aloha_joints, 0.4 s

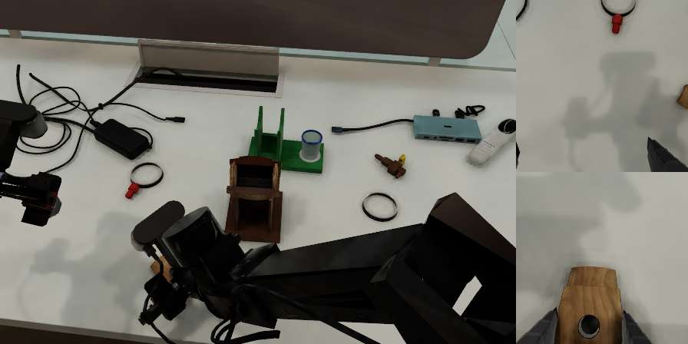R joints 55 116 66 7 3 0, 302 107 15, 44 56 -71, 79 -61 1, 43. L joints -1 73 62 -50 4 8, 310 292 152, 47 -8 -88, -16 -99 1, 86. Camera -37 -53 611, 68 7 -73, 11 -99 0
[-0.012, 1.268, 1.084, -0.879, 0.074, 0.137, 0.98, 0.968, 2.028, 1.147, 0.120, 0.044, 0.006, 0.49]

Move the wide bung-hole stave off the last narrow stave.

[-0.012, 1.268, 1.084, -0.879, 0.074, 0.137, 1.00, 0.967, 2.035, 1.156, 0.127, 0.036, 0.008, 0.37]
